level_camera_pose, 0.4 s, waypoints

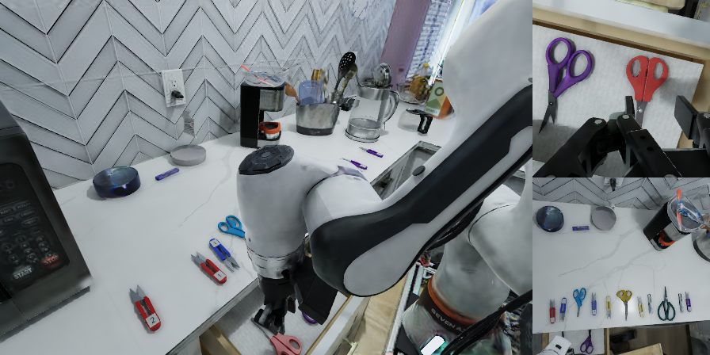R 61 486 272, 17 99 -2, -51 7 -86, 43. Camera 478, 3 53 85, 100 -5 0
R515621318517599498449507414043

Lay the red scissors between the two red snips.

R511623321504600498438500421043
